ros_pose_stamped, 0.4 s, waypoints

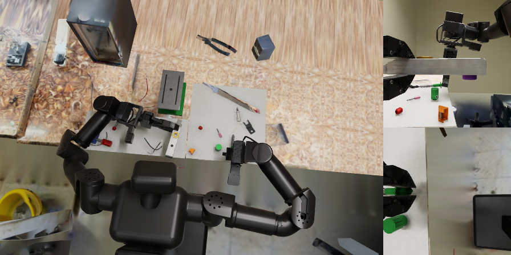R 261 -305 50, 14 -1 -99, 2 100 0, 13. L 337 -33 151, -15 -99 -7, -3 7 -100, 26. Camera -20 -146 1445, 28 3 -96, 13 -99 0
right_pose: {position: {x: 0.2613, y: -0.3053, z: 0.0497}, orientation: {x: 0.008, y: 0.997, z: -0.003, w: 0.072}}
right_gripper: {position: 0.0130}
left_pose: {position: {x: 0.3366, y: -0.0326, z: 0.1509}, orientation: {x: -0.043, y: -0.730, z: 0.679, w: 0.066}}
left_gripper: {position: 0.0260}

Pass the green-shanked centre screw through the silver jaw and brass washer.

right_pose: {position: {x: 0.3004, y: -0.2799, z: 0.2061}, orientation: {x: 0.193, y: 0.970, z: 0.140, w: 0.043}}
right_gripper: {position: 0.0000}
left_pose: {position: {x: 0.3366, y: -0.0326, z: 0.1510}, orientation: {x: -0.043, y: -0.730, z: 0.679, w: 0.066}}
left_gripper: {position: 0.0000}
